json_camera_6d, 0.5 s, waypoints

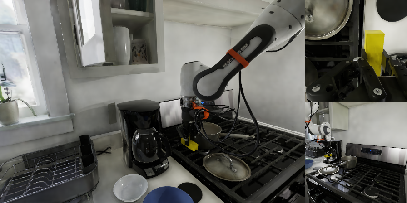R 166 182 665, 4 97 23, -87 15 -47, 26. Camera 494, -5 -97 -22
{"arm": {"position": [0.166, 0.182, 0.665], "rotation": [0.488, 0.185, -0.853, -0.872, 0.148, -0.467], "gripper": 0.026}}

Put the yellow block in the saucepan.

{"arm": {"position": [0.278, 0.118, 0.837], "rotation": [0.392, 0.181, -0.902, -0.919, 0.133, -0.372], "gripper": 0.000}}
